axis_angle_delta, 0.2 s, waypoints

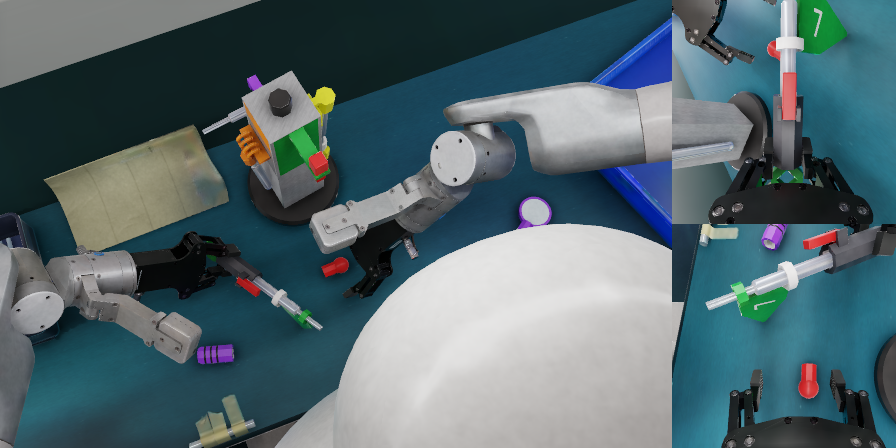R 280 -3 60, -8 64 -77, 100 7 -5, 62. L 342 138 68, -4 -80 -60, -48 54 -69, 24. Camera 86 84 1034, 25 -10 -96, -37 -93 0

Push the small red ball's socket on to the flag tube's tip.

right position: 1.1 0.0 -0.3; rotation: -0.95 -0.17 -0.25 16.6; gripper: 6.3
left position: -0.1 1.0 -1.5; rotation: 0.27 0.62 0.74 0.3; gripper: 0.0
